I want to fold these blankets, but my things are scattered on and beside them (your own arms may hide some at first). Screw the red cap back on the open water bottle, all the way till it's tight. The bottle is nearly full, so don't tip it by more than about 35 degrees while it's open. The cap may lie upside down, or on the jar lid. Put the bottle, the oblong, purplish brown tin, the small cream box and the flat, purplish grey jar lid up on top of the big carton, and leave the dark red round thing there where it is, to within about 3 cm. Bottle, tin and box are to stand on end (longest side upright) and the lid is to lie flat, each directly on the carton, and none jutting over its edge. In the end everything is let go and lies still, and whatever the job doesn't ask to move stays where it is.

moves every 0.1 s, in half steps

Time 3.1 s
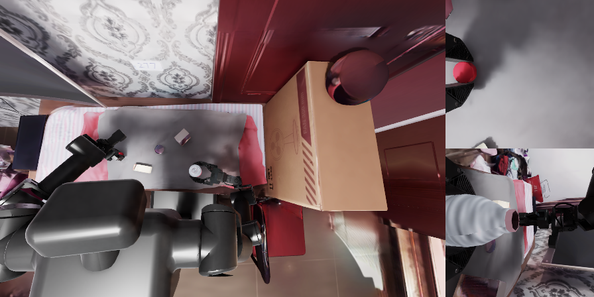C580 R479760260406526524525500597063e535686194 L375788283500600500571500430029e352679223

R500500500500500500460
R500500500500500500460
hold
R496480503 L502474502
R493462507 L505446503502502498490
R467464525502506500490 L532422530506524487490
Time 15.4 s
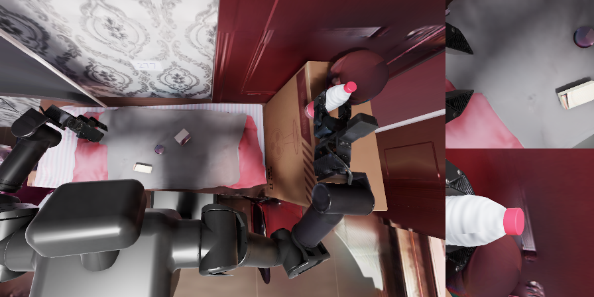C580 R608637316533527591594500466059e568660192 L367747305505600497450500413049e338665228

R636462475500534500490 L438482505495474493500
R635470469502536498490 L468492502497486496500
R635478465502538498490 L486498500
R632488460500538500490e510494527
R626494460500538500490e510494529
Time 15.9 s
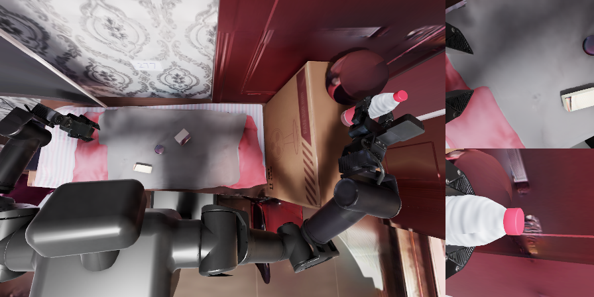C580 R642634307560527575578500437059e572656197 L361746305508600496458500409049e336663227

R595512469502530500490
R566526479502520498490
R533534489500510500490
R515530494
R506514497
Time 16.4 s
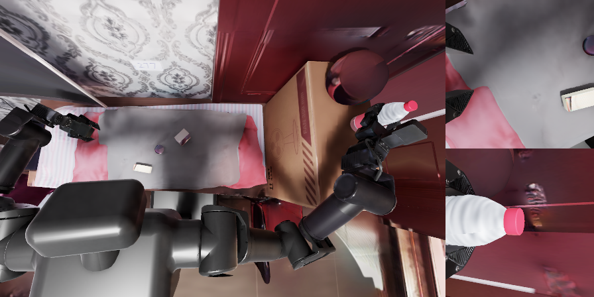C580 R653640303569527567569500428059e571658198 L361746305508600496458500409049e336663227

R504502497
R502496500
R502494500
R502494500
R504494499
R502494500
R502496500
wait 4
R500506498
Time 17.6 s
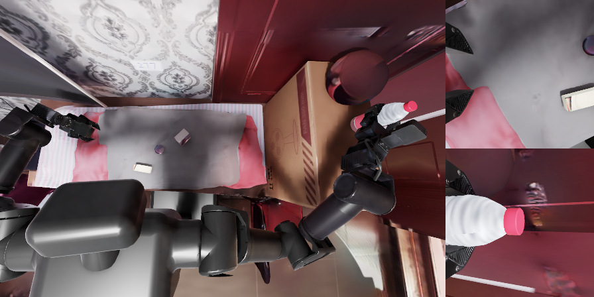C580 R654640303569527567569500428059e571658198 L361746305508600496458500409049e336663227

R500512498
R498512500
R498514502
R498516502
R498518500
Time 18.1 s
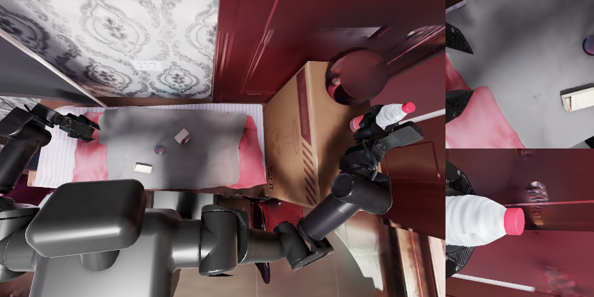C580 R654642303570526567569500428059e570659197 L361746305508600496458500409049e336663227

R496518503
R496516503
R496514503
R496518501
R496524501
